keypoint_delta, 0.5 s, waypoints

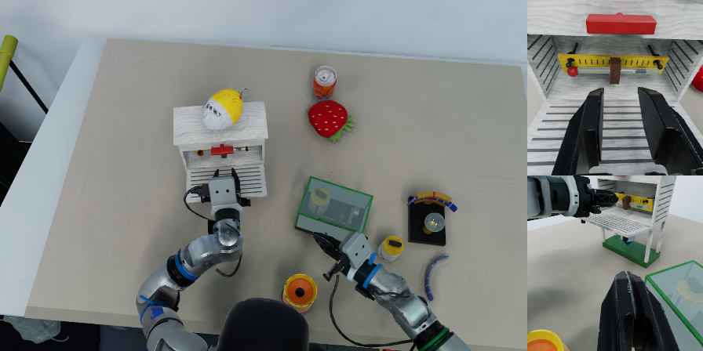R 114 888 293, -73 17 66, 67 0 75, 0. L -76 880 432, -9 22 97, 99 -3 10, 27. Camera 1058, 1 90 44, 100 -1 0

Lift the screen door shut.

R412539559498497497497497498 L483487486522462503532520503
